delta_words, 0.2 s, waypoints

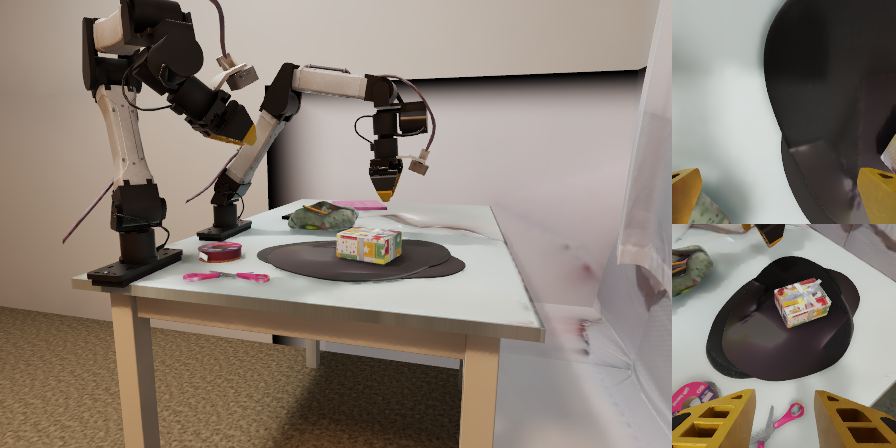R -156 -9 762, 65 59 48, 59 1 -81, 34. L 126 122 1056, 7 100 0, -22 1 -98, 93. Camera 243, 0 18 98, 100 0 0

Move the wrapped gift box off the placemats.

R right 0 open 1 L left 10 up 33 near 42 tipnear 3 cw 4 tipright 4 open 1
